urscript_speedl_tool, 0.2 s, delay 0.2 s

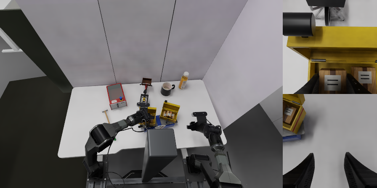R 343 895 356, -4 86 52, 100 1 8, 40. L 16 947 430, 4 92 40, 100 0 -10, 34. Camera 1072, 0 84 55, 100 0 0

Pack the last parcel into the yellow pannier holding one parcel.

speedl(in_tool([0.000, 0.000, 0.000, 0.00, 0.00, 0.00]), a=5) # right
rq_move(153) # right
speedl(in_tool([-0.006, -0.001, 0.006, 0.00, 0.00, 0.00]), a=5) # left
rq_move(178) # left
